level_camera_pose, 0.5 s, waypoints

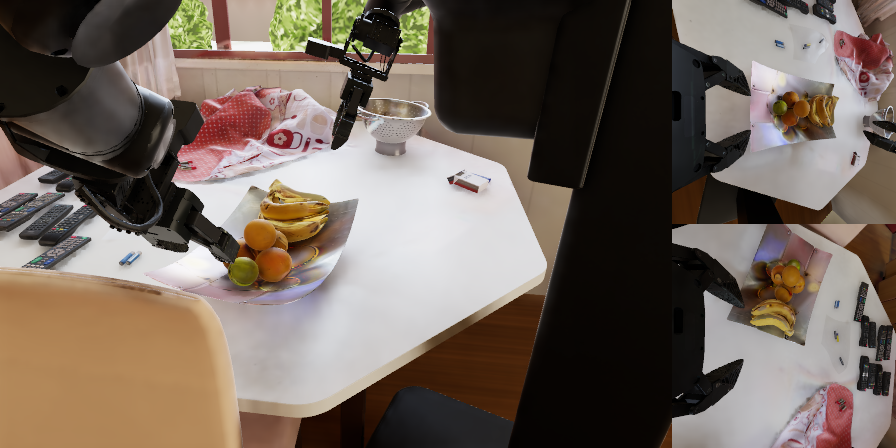R -9 363 1008, -36 93 -2, 1 2 100, 95. L -192 386 610, 15 81 56, 95 3 -30, 67. Camera 547, 0 48 88, 100 0 0
R498591502464593498501502600095 L452597402515581556595503470067

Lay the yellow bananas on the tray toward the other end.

R500590504463593497500503600095 L452597402515581556595503470068
